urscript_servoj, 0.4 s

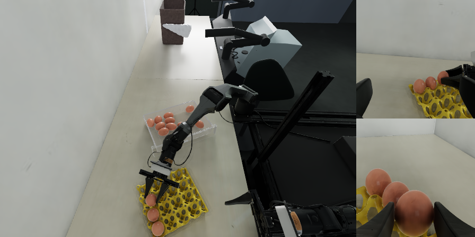R joints 41 150 -109 -63 -36 47, 434 207 73, 29 91 -29, 95 -30 1, 41. L joints 6 1 1 -2 10 -3, 185 309 224, 99 8 -12, 9 -99 5, 98. Camera 330 399 736, 3 -66 -75, -100 -5 0
servoj([0.7083, 2.6252, -1.9028, -1.0931, -0.6299, 0.8206]) # right
rq_move(149) # right
servoj([0.1056, 0.0202, 0.0109, -0.0276, 0.1723, -0.0442]) # left
rq_move(0) # left

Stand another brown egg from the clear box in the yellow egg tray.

servoj([0.7039, 2.6685, -1.9482, -1.0787, -0.6401, 0.8098]) # right
rq_move(165) # right
